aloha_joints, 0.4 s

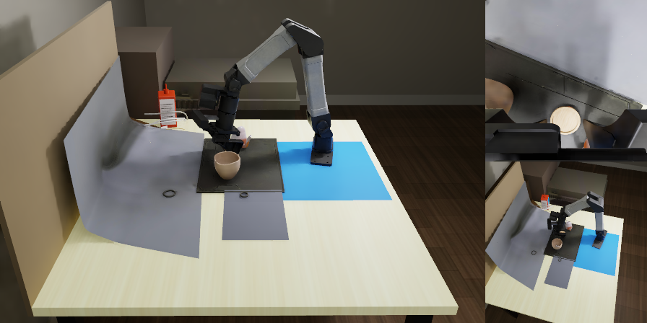R joints 18 101 62 -38 -4 -15, 296 95 17, 19 13 -97, 55 -84 0, 74. Camera 1 1437 723, 16 -87 -47, -98 -19 0
[0.311, 1.761, 1.074, -0.657, -0.066, -0.261, 1.00]

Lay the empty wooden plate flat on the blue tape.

[0.308, 1.614, 1.048, -0.687, -0.066, -0.265, 1.00]
